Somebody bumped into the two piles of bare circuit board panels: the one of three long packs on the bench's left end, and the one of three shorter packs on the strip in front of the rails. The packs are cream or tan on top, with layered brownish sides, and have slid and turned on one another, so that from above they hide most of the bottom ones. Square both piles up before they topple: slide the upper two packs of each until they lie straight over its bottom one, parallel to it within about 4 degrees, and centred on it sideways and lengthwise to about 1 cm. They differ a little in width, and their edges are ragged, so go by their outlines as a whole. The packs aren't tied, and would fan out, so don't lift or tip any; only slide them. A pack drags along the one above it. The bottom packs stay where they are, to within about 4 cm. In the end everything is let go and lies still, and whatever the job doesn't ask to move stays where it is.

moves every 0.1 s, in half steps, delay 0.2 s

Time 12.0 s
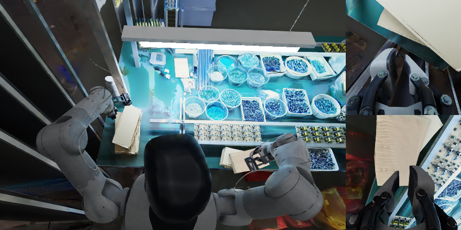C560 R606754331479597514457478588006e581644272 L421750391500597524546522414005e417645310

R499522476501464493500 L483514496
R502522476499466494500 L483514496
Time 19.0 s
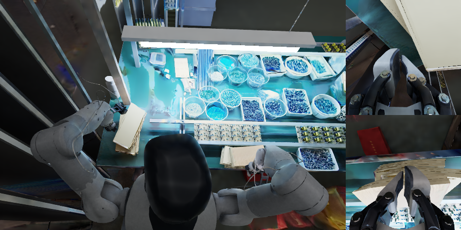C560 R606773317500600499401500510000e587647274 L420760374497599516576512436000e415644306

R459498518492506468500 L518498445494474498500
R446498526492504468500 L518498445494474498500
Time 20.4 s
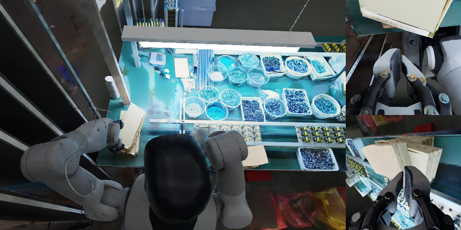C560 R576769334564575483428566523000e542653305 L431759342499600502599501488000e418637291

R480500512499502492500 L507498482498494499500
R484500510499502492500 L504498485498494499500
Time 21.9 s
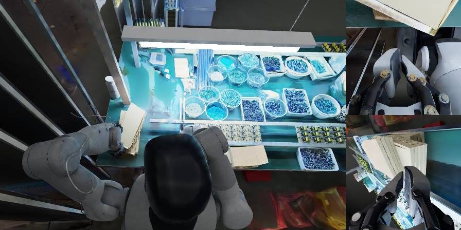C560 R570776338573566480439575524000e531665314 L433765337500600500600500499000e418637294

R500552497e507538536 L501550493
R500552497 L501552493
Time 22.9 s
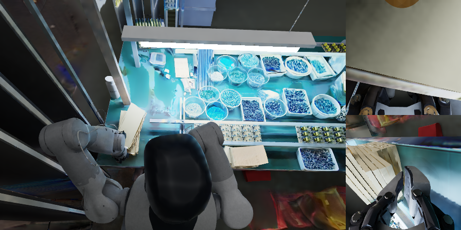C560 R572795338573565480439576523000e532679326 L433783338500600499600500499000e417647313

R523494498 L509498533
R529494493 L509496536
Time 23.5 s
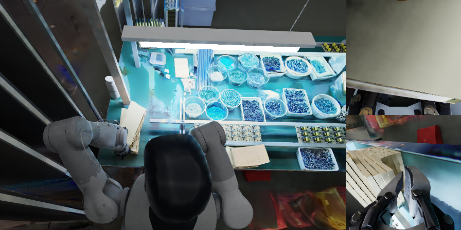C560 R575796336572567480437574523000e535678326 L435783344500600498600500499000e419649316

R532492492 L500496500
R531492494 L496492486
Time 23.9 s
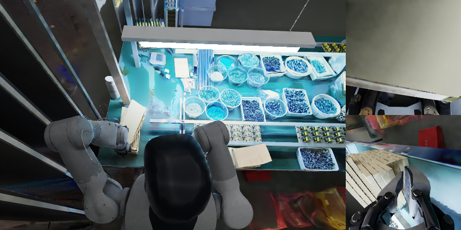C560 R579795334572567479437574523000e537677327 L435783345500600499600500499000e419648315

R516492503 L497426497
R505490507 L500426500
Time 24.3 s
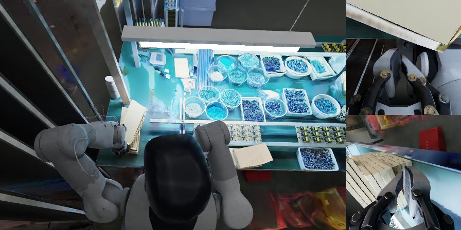C560 R581795333572567479437575523000e538677327 L435771342500600498600500499000e419642304

R487464510 L503456513505500504500
R489440507 L507484523507500508500
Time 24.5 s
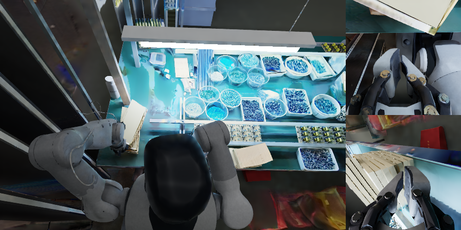C560 R580794333572566479438575523000e538677327 L435766342500600498600500499000e419639299

R496454505 L506498515502500507500
R497452503 L513500526502500507500
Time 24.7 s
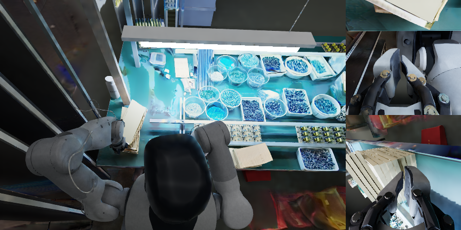C560 R579790334573565479439576523000e538674325 L435760344498600500600502499000e420637295

R497438500e492454455 L518500538502500510500
R497454503e486466463 L516500528502502507500
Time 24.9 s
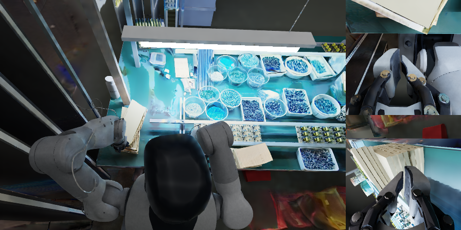C560 R579785335573565479439576523000e538669322 L436760345496600501600504499000e422637296

R499452504 L517500529502502507500
R500436500 L520500539502500510500
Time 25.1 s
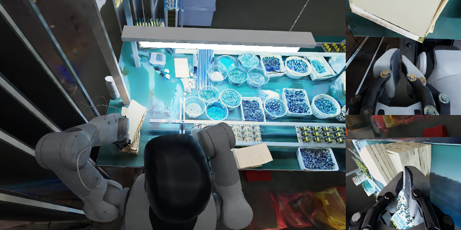C560 R578781334573565479439576523000e538666319 L437760348493600502600507500000e425637298

R500452503 L516500531502500507500
R512484504511516506500e499484479 L516502528502500507500
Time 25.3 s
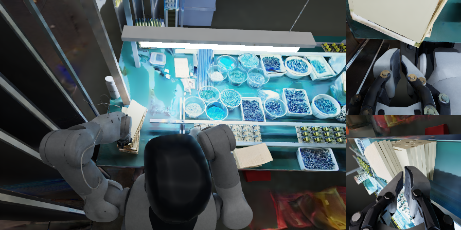C560 R578775335573565479439576522000e538662315 L439760352490599503599510500000e427638301

R523500500516528513500e507488488 L518500538502500510500
R552494506520530511500 L525500549501502511500
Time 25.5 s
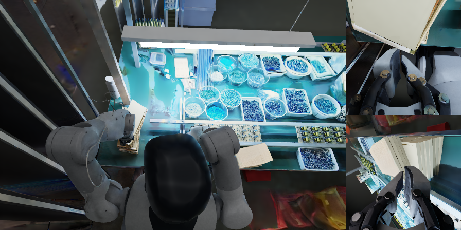C560 R578771335572566479438575525000e539659312 L440760355487599503599513500000e430639303

R567494506520532514500 L527500550501502511500
R574496501520534514500 L527502550504500511500
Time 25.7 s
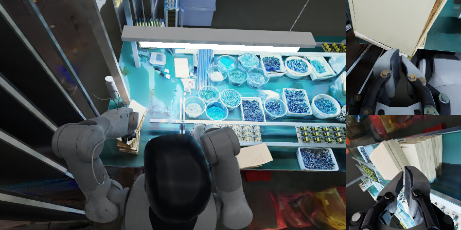C560 R580771335568570476438571533000e539658311 L442760358484599504599516500000e433639305

R574498501520532514500 L526502547504500511500
R573498502518532512500e542490496 L526500547501502511500
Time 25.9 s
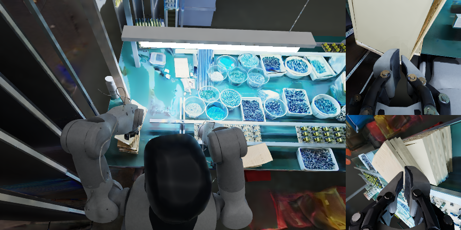C560 R588771336560576474439564547000e546656310 L444759364479598505598521500000e438641309

R573498502518534512500e537494496 L525500549501502511500
R574496504518534512500 L525500551504500511500
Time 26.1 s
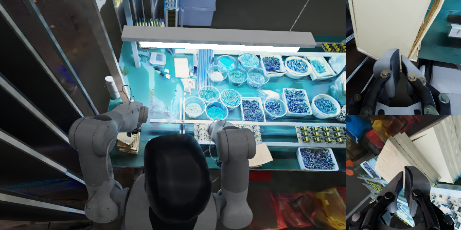C560 R595771336553580473442558557000e551655310 L447759368475597506597525500000e442643312

R573496502520532514500 L525502549504500511500
R573496505520532514500 L526502547504500511500
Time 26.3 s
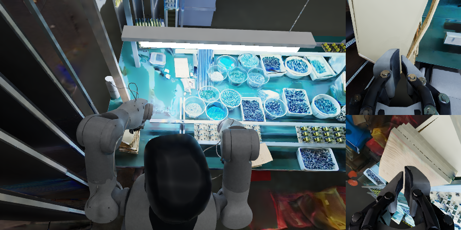C560 R600771336548583473445553565000e554654310 L449759372473596506596527500000e445645314

R573496505520532514500e551500495 L525502549503502513500
R574498504520534514500e551502495 L527500550503502513500
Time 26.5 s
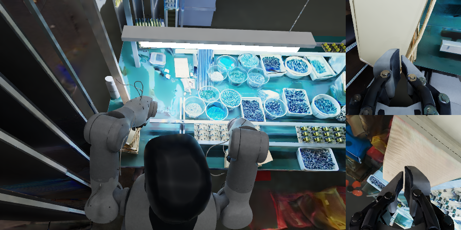C560 R607771336541587473450546574000e560653309 L451759377469595508595531501000e449647317

R576496502518534512500 L527500550502500510500
R574498504520532514500 L524500550504500511500e522538530
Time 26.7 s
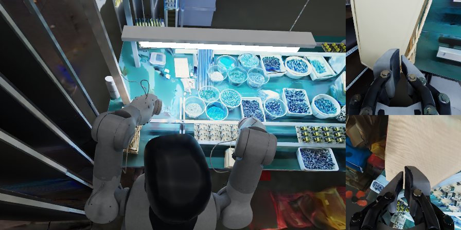C560 R615771337532592476459536584000e568653308 L454759382464593509593536501000e454651320

R575498506520532514500 L521502550504500511500e518540532
R574498504520532514500 L529504547502500510500
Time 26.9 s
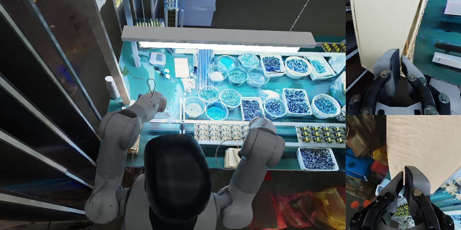C560 R623771337525595478467529590000e574654307 L456759387460591510592540501000e458654323

R575496506520532514500 L528502548502500510500
R569496504518530512500 L522502546504500511500
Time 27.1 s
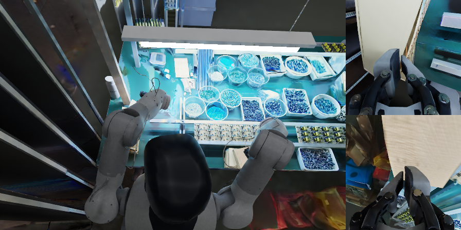C560 R630771338517597482476521595000e580655306 L458759392456589511590544502000e460658325

R560496505515526510500 L516502541502500510500e507542526
R546498504512520507500 L513502531502500507500e497536526
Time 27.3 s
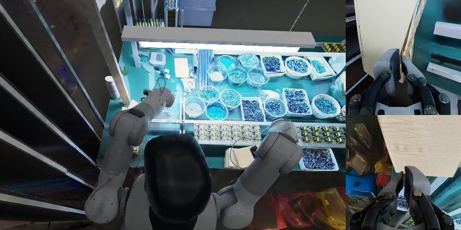C560 R636771338511599487486514598000e587656304 L461759396453588511588547502000e463663328

R529498503507512503500 L513506516
R523498500507510503500 L510504513502500501500
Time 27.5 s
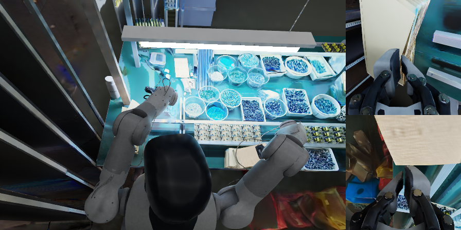C560 R642770339507599491494509599000e591658302 L462758400449585512586551502000e464667330

R522498502506510505500 L509500515
R524498502506510505500 L507500516501500506500
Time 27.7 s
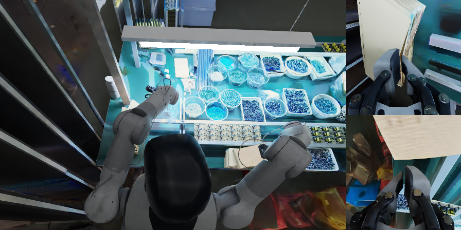C560 R644770339505600494497507600000e594659302 L463759402450585513586551503000e464669331

R522498502506508502500 L504500514
R517500498503508503500 L504504511e493518512
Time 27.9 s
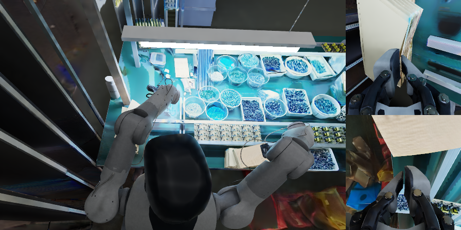C560 R646770339504600495500505600000e595659301 L464759403449585513586551503000e465670332

R516498500503506503500 L502502510e487514513
R517500501503506503500 L509504508500500500500
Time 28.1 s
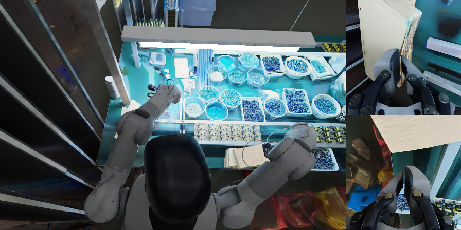C560 R648770339502600497503503600000e596660301 L465759404447584513585553503000e466672332

R516500500505506504500 L508502509
R511500499503504503500 L505502507
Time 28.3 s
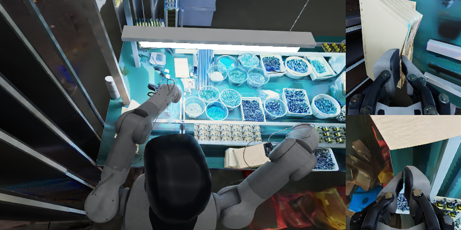C560 R649770339501600498505502600000e598661300 L465758405447584513585553503000e465673334

R506500499 L499502504
hold
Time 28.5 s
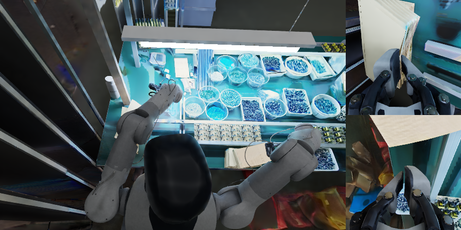C560 R650770339500600499507501600000e599662300 L466758406447583513584554503000e466674334

hold
hold
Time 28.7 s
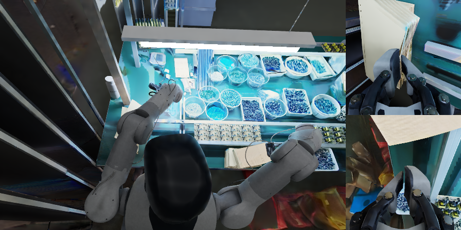C560 R651770339500600500507500600000e599662300 L466759406446583514584554503000e466675334

R501522496 L494526501
R502544491 L490550502
R498560490 L491566498
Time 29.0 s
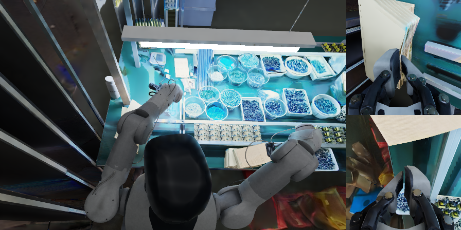C560 R651770339500600500507500600000e599662300 L466759406446583514584554503000e466675334

R495560496 L494566498
R494542498 L496544499
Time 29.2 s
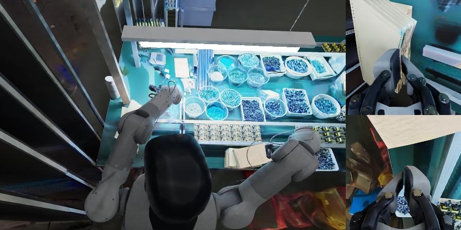C560 R652775339500600500508500600000e601664300 L465765407446583514584554503000e466678335

R493524497 L496524502
R487510494 L485506509
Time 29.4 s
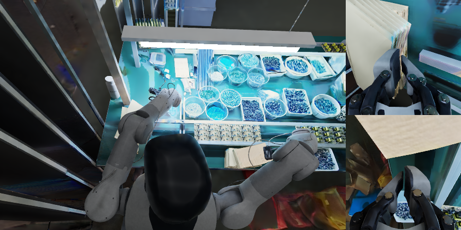C560 R651781338500600500508500600000e603666301 L465770406446583514584554503000e465681337

R479506491 L477500512e477506510
R478500490 L471496513e473502511
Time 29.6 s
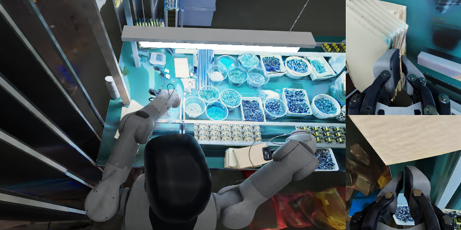C560 R651782338500600500508500600000e603667302 L464772407446583513584554503000e465682337

R480496489 L478500508
R474498487 L477498510
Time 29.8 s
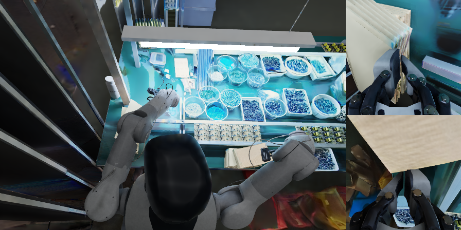C560 R649783337500600500508500600000e603666301 L461772408446583514584555503000e463683338

R474498487 L473498511
R473498486 L469494513
